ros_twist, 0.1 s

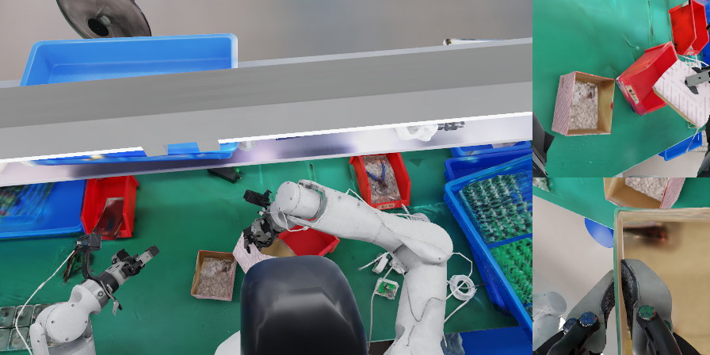R 354 68 280, -17 60 -78, -9 -80 -60, 3. L 344 333 363, 70 -53 -48, -9 -73 67, 120. Camera 69 24 1305, 43 -3 -90, -10 -100 -1

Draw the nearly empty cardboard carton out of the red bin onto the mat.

right_twist: {linear: {x: 0.000, y: 0.056, z: -0.004}, angular: {x: 0.39, y: 0.21, z: -0.49}}
right_gripper: {position: 0.000}
left_twist: {linear: {x: 0.000, y: 0.000, z: 0.000}, angular: {x: 0.00, y: 0.00, z: 0.00}}
left_gripper: {position: 0.120}
